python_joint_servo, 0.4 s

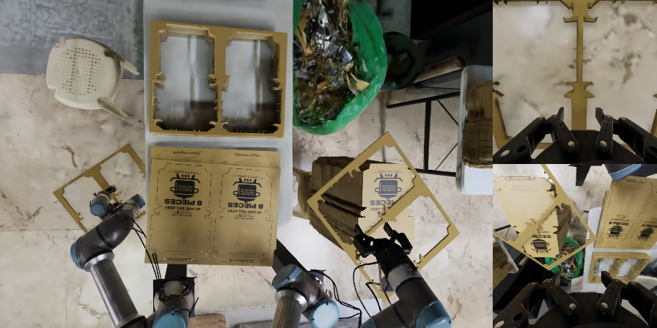R joints 46 -128 110 -94 -69 -41, 374 -318 1181, 50 1 -87, -1 100 1, 88. L joints 126 33 53 -188 -90 2, 347 690 50, 16 11 -98, -57 82 0, 70. Camera 604 196 2089, -5 -16 -99, 0 -99 16
right.servo_j([0.796, -2.226, 1.914, -1.644, -1.206, -0.712])
right.gripper.move(0.088)
left.servo_j([2.201, 0.584, 0.930, -3.276, -1.575, 0.030])
left.gripper.move(0.070)

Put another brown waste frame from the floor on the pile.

left.servo_j([2.207, 0.660, 0.803, -3.221, -1.580, 0.028])
